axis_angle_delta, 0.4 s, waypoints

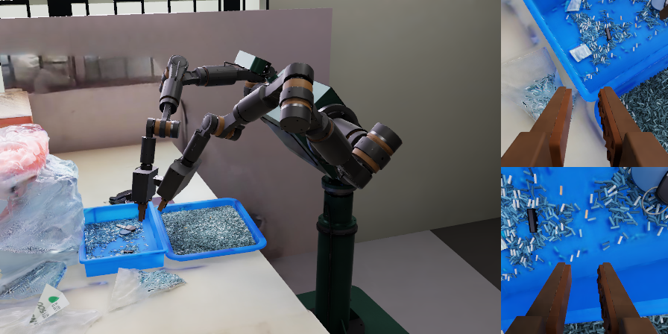R 682 -22 88, 18 13 -97, -43 -88 -20, 14. L 657 163 196, 41 -28 -87, -61 -80 -3, 14. Base. Head 0 62. Camera 982 1605 840, -35 -87 -34, -93 38 0

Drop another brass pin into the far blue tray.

right position: -6.6 0.4 4.9; rotation: -0.31 0.41 0.86 17.2; gripper: 1.4
left position: 0.0 0.0 0.0; rotation: 0.00 -0.21 0.98 0.1; gripper: 1.4
base: 0.0 0.0 0.0
